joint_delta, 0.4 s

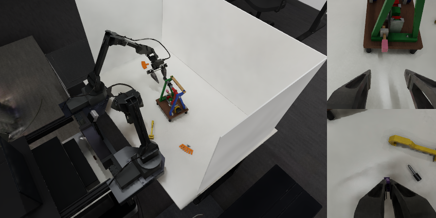R joints 85 23 31 -36 55 137, 120 10 71, 46 -21 -86, -42 -91 0, 3. L joints 1 32 10 -54 69 129, 410 145 106, -11 -76 -65, -99 13 0, 49. Camera -222 -696 1231, 36 46 -81, 79 -61 0

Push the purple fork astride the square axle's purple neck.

R500497500501501498497 L500500500500500500498
